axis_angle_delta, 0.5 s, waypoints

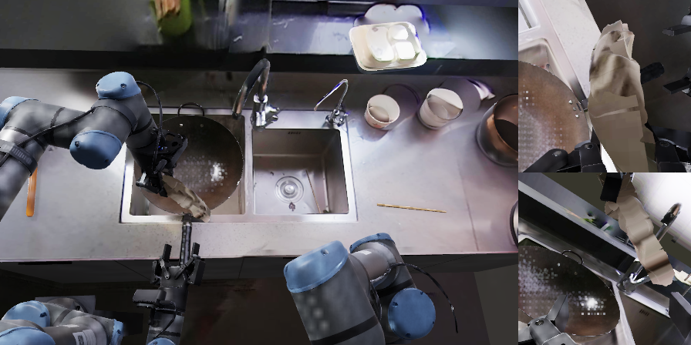R 191 112 384, 99 -14 -7, -8 -83 55, 87. L 321 147 457, -37 -21 -90, -87 41 26, 35. Camera 0 0 1396, 36 -9 -93, -4 -100 8

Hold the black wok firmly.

right position: -6.3 0.7 -7.9; rotation: 0.96 -0.19 0.19 34.2; gripper: 8.7
left position: 0.0 0.0 0.0; gripper: 0.0
